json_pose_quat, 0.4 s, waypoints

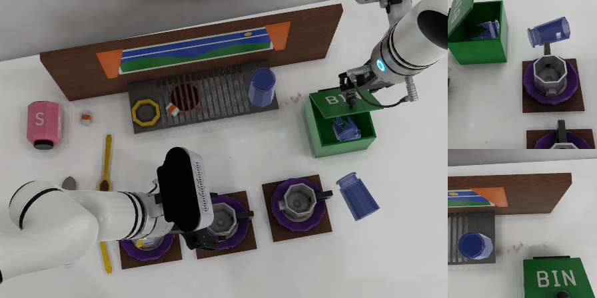R 453 -196 192, 18 0 -98, 1 -100 0, 28. L 321 44 85, 5 -51 -86, -100 -2 -5, 59. Camera 174 51 929, 29 -5 -96, -16 -99 0
{"right": {"position": [0.453, -0.196, 0.192], "rotation": [0.001, 0.996, 0.005, 0.090], "gripper": 0.028}, "left": {"position": [0.321, 0.044, 0.085], "rotation": [0.166, 0.683, -0.681, 0.205], "gripper": 0.059}}

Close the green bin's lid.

{"right": {"position": [0.458, -0.193, 0.144], "rotation": [0.000, 0.996, 0.006, 0.090]}, "left": {"rotation": [0.167, 0.683, -0.681, 0.205], "gripper": 0.060}}
